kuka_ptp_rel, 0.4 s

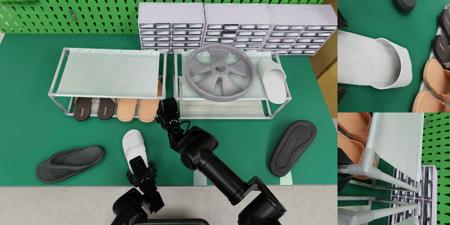R joints -32 -13 50 -82 -44 22 -33, 626 25 140, 90 24 -37, 26 -96 1, 12. L joints 11 13 -36 -109 44 18 74, 382 123 14, 65 36 -67, 48 -87 1, 86. Camera 153 1 969, 46 0 -89, 2 -100 1

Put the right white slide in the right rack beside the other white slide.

R: GRIP(0.0)
L: PTP_REL {A1 0.64, A2 0.40, A3 -0.46, A4 -2.91, A5 0.37, A6 1.21, A7 2.11}
L: GRIP(86.7)
